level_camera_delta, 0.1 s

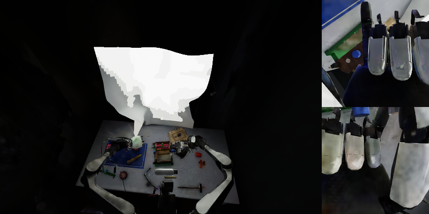R 115 1136 519, -54 43 72, -1 -86 50, 18, tips 44 94 68, 46 49 74, 26 76 6, 41 75 -7, 54 72 -21. L -208 1151 538, 7 99 -16, 92 0 39, 75, tips 41 -121 71, 42 -21 75, 25 -71 7, 30 -78 -18, 50 -69 -22. Camera 1209, 0 77 64, 100 -1 0

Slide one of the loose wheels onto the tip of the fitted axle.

R500500500500500500482t500500500 L500515500500500500498t500500500i500500500
